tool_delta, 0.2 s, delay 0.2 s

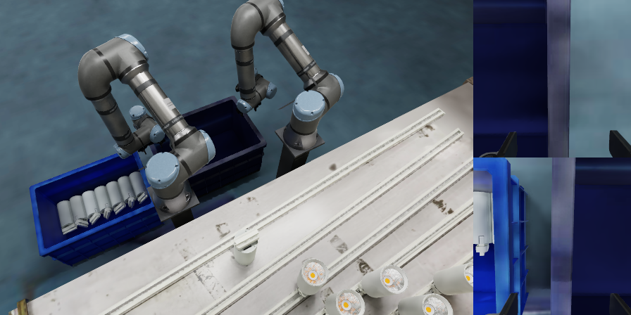R -450 1360 906, 1 100 0, 89 -1 45, 87. L 70 1364 1169, 1 100 -1, 89 0 46, 88. Camera 1803, 0 85 53, 100 0 0

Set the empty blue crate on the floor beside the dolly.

R496501552501501500482 L500498550500501500483
